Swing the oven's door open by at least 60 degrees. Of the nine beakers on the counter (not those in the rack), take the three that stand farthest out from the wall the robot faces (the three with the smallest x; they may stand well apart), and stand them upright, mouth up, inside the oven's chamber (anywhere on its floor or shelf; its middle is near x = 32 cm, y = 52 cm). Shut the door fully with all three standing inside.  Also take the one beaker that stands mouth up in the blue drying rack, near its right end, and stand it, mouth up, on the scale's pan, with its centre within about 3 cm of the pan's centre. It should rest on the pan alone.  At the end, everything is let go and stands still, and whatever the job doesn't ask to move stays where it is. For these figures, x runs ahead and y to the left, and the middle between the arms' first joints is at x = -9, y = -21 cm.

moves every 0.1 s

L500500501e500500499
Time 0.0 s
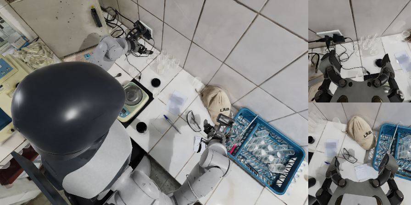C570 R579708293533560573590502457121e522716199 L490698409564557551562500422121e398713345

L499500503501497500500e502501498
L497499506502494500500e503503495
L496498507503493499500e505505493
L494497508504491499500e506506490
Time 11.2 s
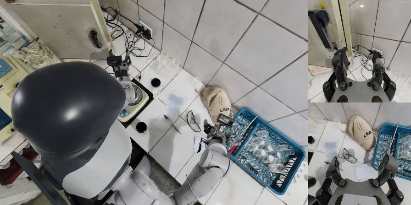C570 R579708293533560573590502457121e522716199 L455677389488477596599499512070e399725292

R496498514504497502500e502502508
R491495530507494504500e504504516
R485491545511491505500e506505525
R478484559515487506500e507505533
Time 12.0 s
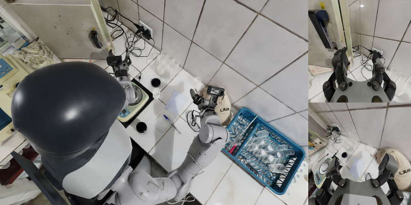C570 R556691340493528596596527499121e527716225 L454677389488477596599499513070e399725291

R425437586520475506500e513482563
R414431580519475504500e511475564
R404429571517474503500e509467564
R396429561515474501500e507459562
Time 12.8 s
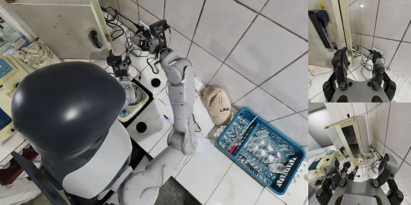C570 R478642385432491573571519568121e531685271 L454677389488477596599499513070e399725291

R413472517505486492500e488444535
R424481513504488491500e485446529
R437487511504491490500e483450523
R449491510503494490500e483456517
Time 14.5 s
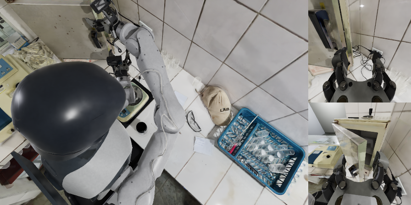C570 R433633397419499559559499581084e513652288 L454677389488477596599499513070e399725291

R479500507
R481501503
R490500497
R496500491
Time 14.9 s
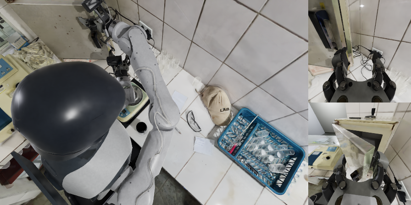C570 R427633397419499558558498581083e510651290 L454677389488477596599499513070e399725291

R502500487e516496493
R505500485e519496491
R504500481500499499500
R503498478
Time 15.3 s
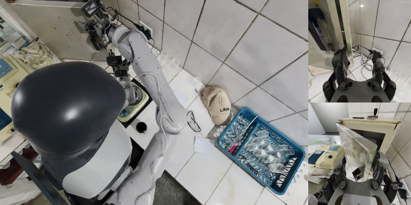C570 R427633390419500558558498581083e517650287 L454677389488477596599499513070e399725291

R501497473500498500500
R500496470
R498495468500498500500
R497496466
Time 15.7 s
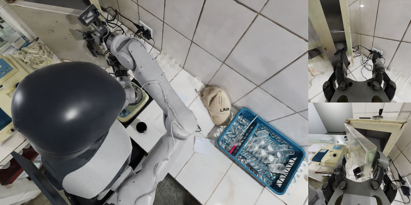C570 R426631378417500556556498583083e525651282 L454677389488477596599499513070e399725291

R494496466500497500500
R492496466500497500500
R489496468
R488496468500498500500
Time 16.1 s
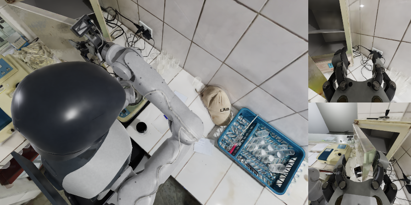C570 R422630365416500554554499584083e530651279 L454677389488477596599499513070e399725291

R486495468501497500500
R485495470
R484495471500498500500
R482495471500497500500
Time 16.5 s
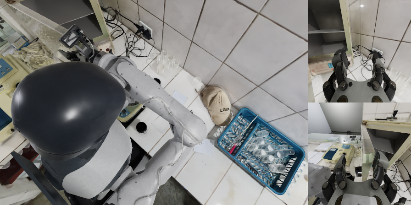C570 R416628353414500552552499586083e531651277 L454677389488477596599499513070e399725291

R482495472501496500500
R482496472500496500500
R481495472500496500500
R478496471501495500500
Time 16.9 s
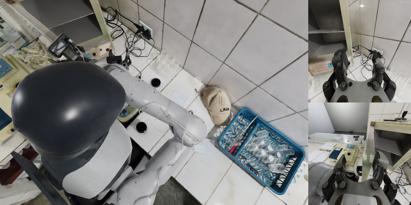C570 R409627343412500548548499588083e531649277 L454677389488477596599499513070e399725291

R477498473501496500500
R477499474500496500500
R476499475500495500500
R475499476500495500500
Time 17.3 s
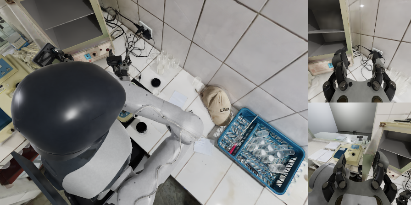C570 R400627333410500543543499590083e528648280 L454677389488477596599499513070e399725291

R474499477500493500500
R474499477501492500500
R484499487500495500500
R486500490500496500500
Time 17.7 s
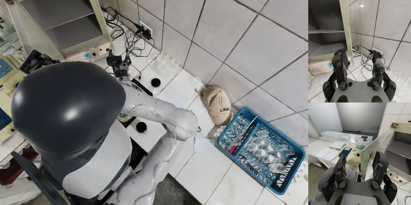C570 R392626326406500535535499594083e523648283 L454677389488477596599499513070e399725291

R485499490500495500500
R484499488500495500500
R491500494
R492500494500498500500
